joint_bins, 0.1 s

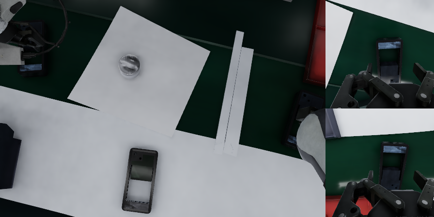R joints 1 17 -7 -127 3 147 -5, 561 -372 98, 5 -2 -100, 8 100 -1, 88. L joints 1 22 12 -119 -6 141 0, 578 435 98, 1 1 -100, -25 97 1, 88. Camera 346 -15 898, 20 5 -98, 24 -97 0

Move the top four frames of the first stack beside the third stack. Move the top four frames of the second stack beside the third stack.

127 131 128 130 128 127 127 255 128 131 128 131 128 127 128 255
